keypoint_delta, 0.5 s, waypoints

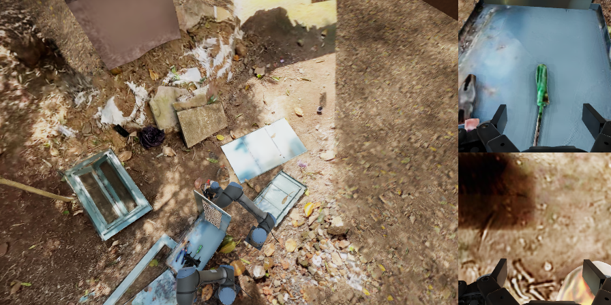R -227 2484 587, -29 94 -20, -57 0 82, 87. L -313 2345 15, 28 75 60, 89 4 -46, 87. Camera 2518, 0 91 41, 100 0 0

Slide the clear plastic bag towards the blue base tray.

R497491512501500495496500502 L500500500504500498496500502
